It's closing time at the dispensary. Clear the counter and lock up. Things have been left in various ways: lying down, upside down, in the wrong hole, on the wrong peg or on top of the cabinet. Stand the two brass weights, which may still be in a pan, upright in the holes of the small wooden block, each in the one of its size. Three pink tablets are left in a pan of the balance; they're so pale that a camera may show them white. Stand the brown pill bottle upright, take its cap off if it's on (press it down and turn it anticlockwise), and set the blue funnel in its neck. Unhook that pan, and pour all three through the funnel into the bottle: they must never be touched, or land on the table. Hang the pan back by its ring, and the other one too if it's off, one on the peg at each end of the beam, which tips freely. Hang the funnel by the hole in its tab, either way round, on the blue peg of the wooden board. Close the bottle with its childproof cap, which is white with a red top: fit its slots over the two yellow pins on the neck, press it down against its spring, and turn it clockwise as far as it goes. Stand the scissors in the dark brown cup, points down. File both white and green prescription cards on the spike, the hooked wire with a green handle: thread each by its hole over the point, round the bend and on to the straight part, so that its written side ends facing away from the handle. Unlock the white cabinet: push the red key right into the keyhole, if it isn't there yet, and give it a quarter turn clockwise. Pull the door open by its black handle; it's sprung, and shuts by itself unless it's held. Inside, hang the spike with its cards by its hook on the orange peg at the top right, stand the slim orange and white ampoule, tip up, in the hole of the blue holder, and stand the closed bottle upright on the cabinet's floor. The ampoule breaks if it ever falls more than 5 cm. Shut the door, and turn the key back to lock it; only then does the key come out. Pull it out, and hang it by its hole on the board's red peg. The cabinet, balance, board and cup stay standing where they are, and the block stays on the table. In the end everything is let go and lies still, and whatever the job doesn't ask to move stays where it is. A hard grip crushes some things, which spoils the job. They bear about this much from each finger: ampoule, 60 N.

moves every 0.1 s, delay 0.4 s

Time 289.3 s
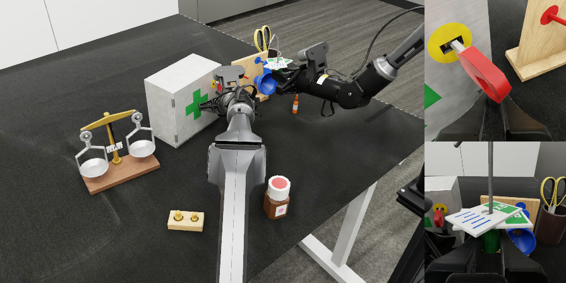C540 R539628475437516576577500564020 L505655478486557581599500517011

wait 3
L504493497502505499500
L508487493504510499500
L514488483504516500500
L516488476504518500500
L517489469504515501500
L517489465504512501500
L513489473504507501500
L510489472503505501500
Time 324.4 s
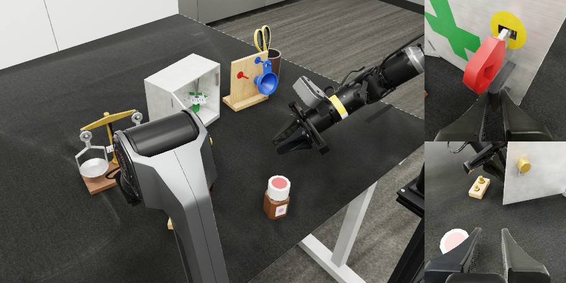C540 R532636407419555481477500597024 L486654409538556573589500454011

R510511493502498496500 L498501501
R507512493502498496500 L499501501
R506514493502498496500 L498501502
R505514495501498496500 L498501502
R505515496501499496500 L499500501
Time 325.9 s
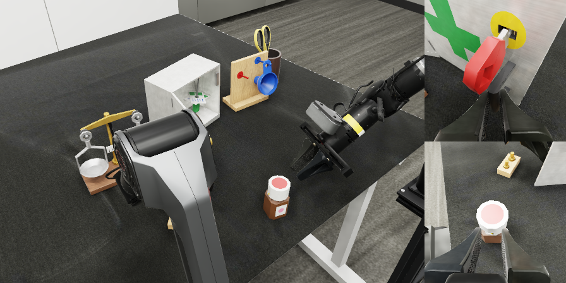C540 R542645396427562472464499593024 L486654409538556573589500454011

R502504500 L498501501
L498500502
L499501501
L498500501
L498501501
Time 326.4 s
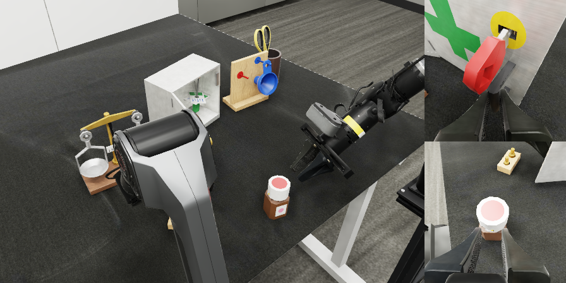C540 R543646396428564473464499593024 L486654409538556573589500454011

R500500500500500500540 L498501502
R500500500500500500540 L498501501
R500500500500500500530 L498501501
R500500500500500500511 L498501501
L498500501
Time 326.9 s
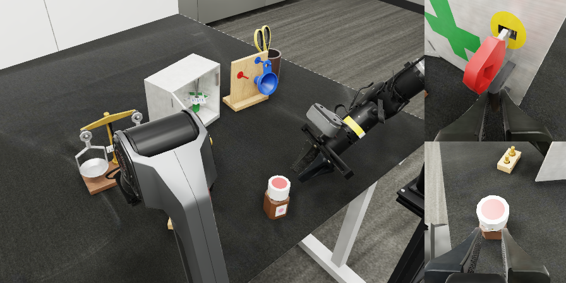C540 R543647396428564473464499593037 L486654409538556573589500454011

L499501501
L498501502
L498501501
R489501497499500502500 L498500501
R478501494499500504500 L498501501
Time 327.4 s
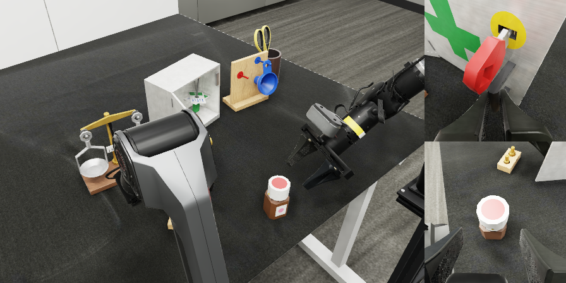C540 R543647396428564473464499593067 L486654409538556573589500454011

R472504492499500505500 L498501502
R471503492499500505500 L498500502
R478501493498500505500 L498501501
R481501494499500504500 L498501502
R483501494499499504500 L498500502
R483500494499499504500 L499501501
R485499495499499504500 L498501501
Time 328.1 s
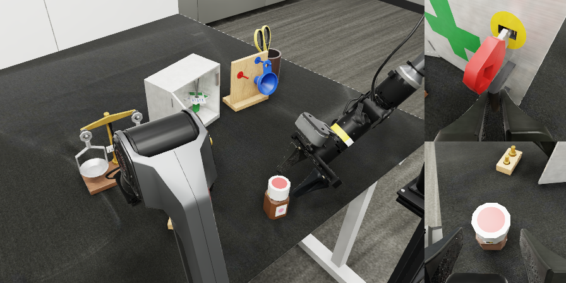C540 R536652394428564473465499594067 L486654409538556573589500454011

R488496496499499503500 L498500501
R493496498 L498501501
R496497498500500501500 L498501502
R499499499 L498500502
R501501499500500500500 L498501501
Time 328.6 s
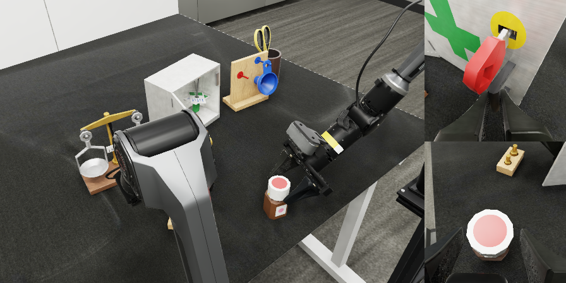C540 R532655393428564473465499594067 L486654409538556573589500454011

L499501501
L498501501
L498501501
L498501501
L498501501
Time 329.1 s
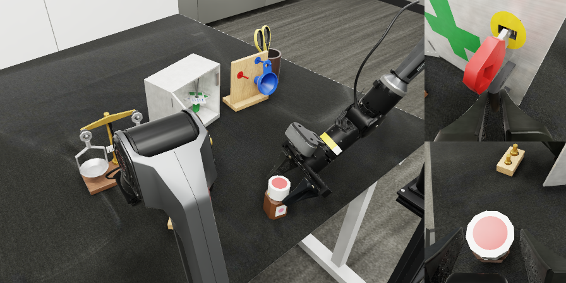C540 R532656392428564473465499594067 L486654409538556573589500454011

L498501501
L498500501
L498500502
L498501501
R500499500500499500469 L498501501
R500499500500499500469 L498500501
R499499500500500500482 L498501501
R499499501500500500491 L498501501
R499499501500500500491 L498501501
R499499501500500500491 L498500502
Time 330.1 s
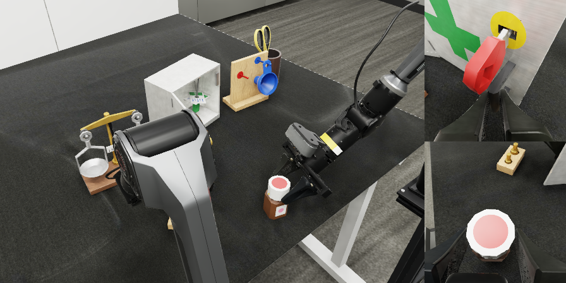C540 R532656392428564473464499593046 L486654409538556573589500454011

R499499501 L498501501
L498501501
L498501501
L498501501
L499501501
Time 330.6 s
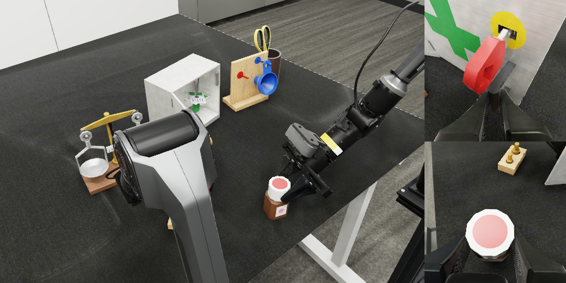C540 R532656392428564473464500593046 L486654409538556573589500454011

L498500501
L498501501
L498500502
R500485500 L498501502
R501470500 L499501501
R493454510504503504490 L498501501
R485444518508506508490 L498500501
R480454527509508508490 L498501501
R478467532508511506490 L498501502
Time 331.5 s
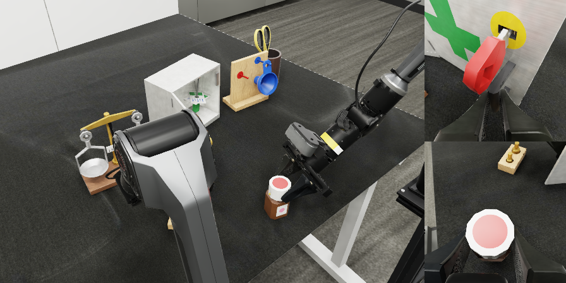C540 R533653393429565473465500594046 L486654409538556573589500454011

R478478534508511504490 L498500502
R483485528505510502490 L498501501
R480491529503510501490 L498501501
R477496530503511500490 L498501501
R474497533503512500490 L498501501
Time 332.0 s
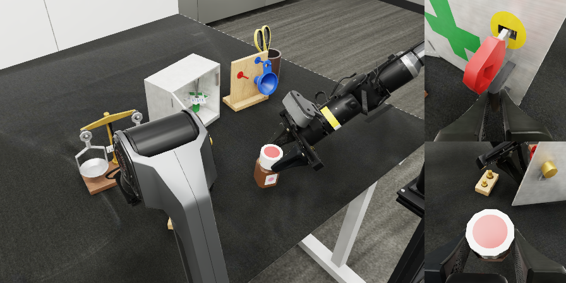C540 R525637403422561488475487596046 L486654409538556573589500454011

R475499537502515501490 L498500502
R476501539501516501490 L498501501
R477503541501518501490 L498501501
R485502528501512501490 L498501501
R485504528500512501490 L498500501
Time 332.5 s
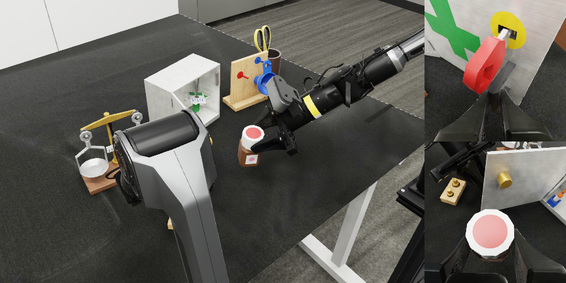C540 R517635413421561502489483598046 L486654409538556573589500454011

R483507532498514501490 L498500502
R480508537497517501490 L498501501
R480510540496519502490 L498501501
R480511540495519502490 L498501501
R483511535494518502490 L498501501
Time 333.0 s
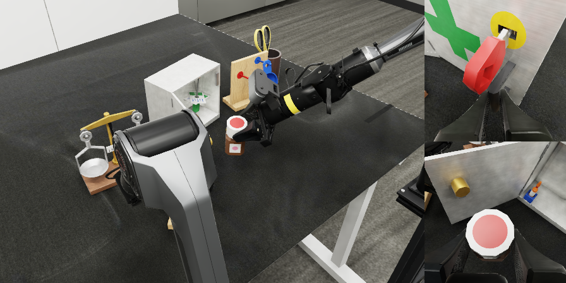C540 R508638426423562517508484598046 L486654409538556573589500454011

R483511534494516502490 L498501501
R485510531494515502490 L498500502
R486509528494514502490 L498501501
R490506523495512501490 L498501501
R491504519497509501490 L498501501
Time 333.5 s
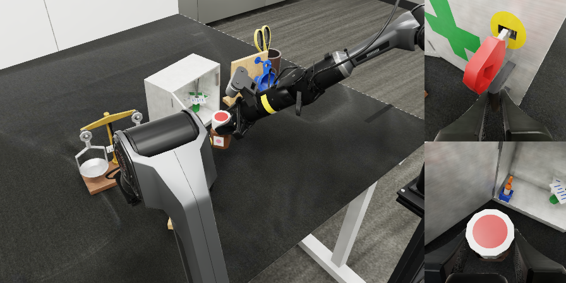C540 R501644440427562529529490595046 L486654409538556573589500454011

R492502516498506501490 L498501501
R492500513499504501490 L498500502
R493500511499503500490 L498500501
R494499510 L498501501
R494499509500503501490 L498501502
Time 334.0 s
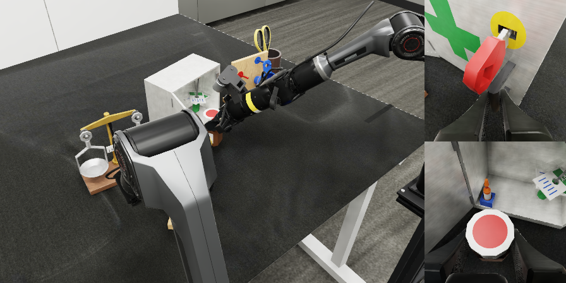C540 R495648449432564535544498590046 L486654409538556573589500454011

R495499509 L498500502
R495499509500503501490 L498500501
R496498507 L498501501
R498497505 L498501501
R500497504 L498501501
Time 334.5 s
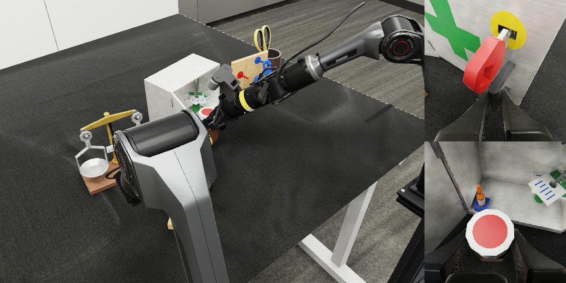C540 R492650452433564537548500588046 L486654409538556573589500454011

R500496503 L498501501
R500496503 L498500501
R500496503 L498501501
R500497502 L498501501
R500497501 L498501501
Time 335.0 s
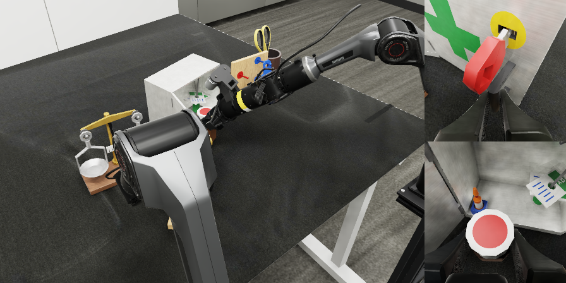C540 R491650453433564537549500587046 L486654409538556573589500454011

R500498501 L498501501
R499498501 L498501502
L498501502
L498501501
L498501501
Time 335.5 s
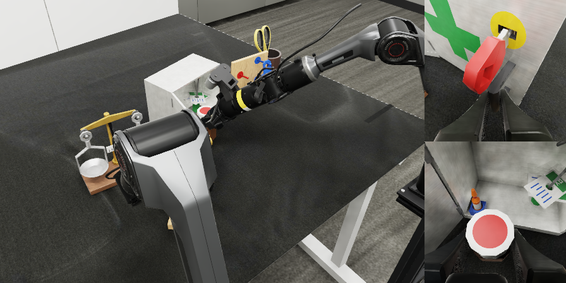C540 R492650454434564538549499587046 L486654409538556573589500454011

L499501501
R493502505 L498500501
R486503511499499500490 L498500502
R481503515 L498501501
R481505517 L498501501
R481505516 L498500502
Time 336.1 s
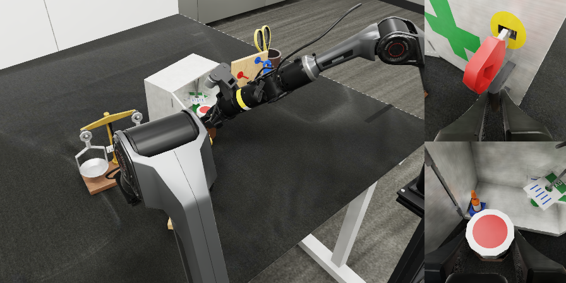C540 R491649455433564538549499587046 L486654409538556573589500454011

R482504514 L498501501
R486503509 L498501501
R488502507 L498501501
R489501506 L498501501
R490501506 L498500501
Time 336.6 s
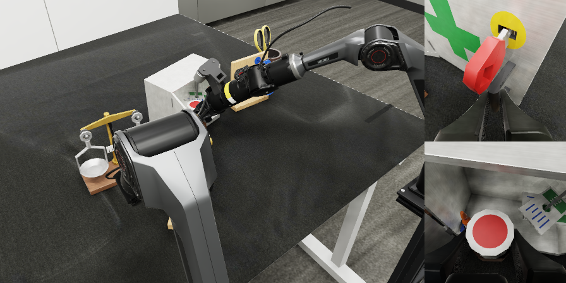C540 R483650462434564538550500587046 L486654409538556573589500454011

R491501505 L498501501
R492501505 L498501501
R492502504 L498501501
R492504504501499501490 L498501501
R493505503 L498501501
